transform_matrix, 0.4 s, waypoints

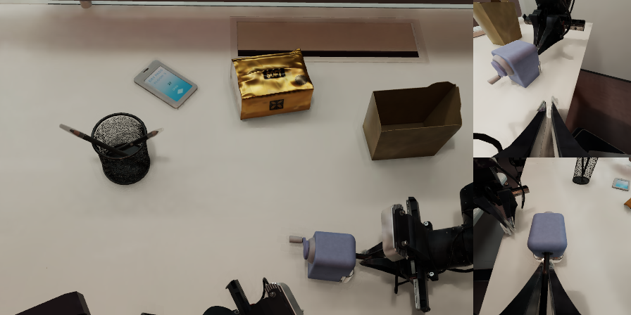R 331 -213 50, 1 82 -57, 100 -2 -2, 6. L 235 -105 28, 44 -80 -41, -88 -48 0, 10. Camera 27 4 866, 50 0 -87, 5 -100 3
right matrix: 0.030 1.000 0.006 0.331 0.570 -0.022 0.821 -0.213 0.821 -0.021 -0.571 0.050; gripper: 0.006
left matrix: 0.197 -0.877 0.437 0.235 -0.356 -0.480 -0.802 -0.105 0.913 0.002 -0.407 0.028; gripper: 0.010

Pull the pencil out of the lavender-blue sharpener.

right matrix: 0.026 1.000 0.012 0.332 0.573 -0.024 0.819 -0.240 0.819 -0.015 -0.573 0.050; gripper: 0.000
left matrix: 0.192 -0.882 0.430 0.234 -0.360 -0.471 -0.805 -0.105 0.913 0.000 -0.408 0.055; gripper: 0.000
